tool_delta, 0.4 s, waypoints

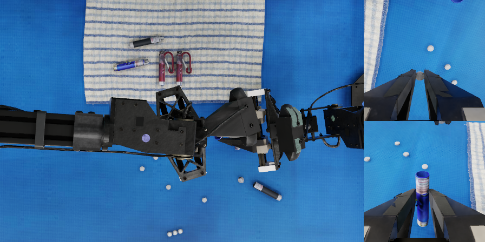R 87 796 -30, -95 30 -13, -15 -5 99, 12. L 0 757 -22, -4 100 1, 28 2 -96, 7. Camera 860, 1 100 0, 100 -1 0

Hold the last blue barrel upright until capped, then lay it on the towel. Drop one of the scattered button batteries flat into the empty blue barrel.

R504509523497528504488 L536505475499502516497
